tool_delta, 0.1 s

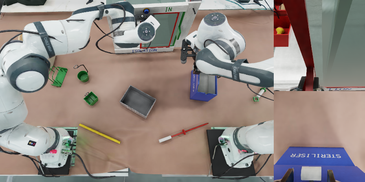R 309 797 413, 14 99 -2, 16 0 99, 50. L 15 804 636, -5 80 60, 100 1 7, 11. Camera 1037, -1 94 33, 100 1 0

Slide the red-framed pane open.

R499501500500500500501 L500500500500500500489
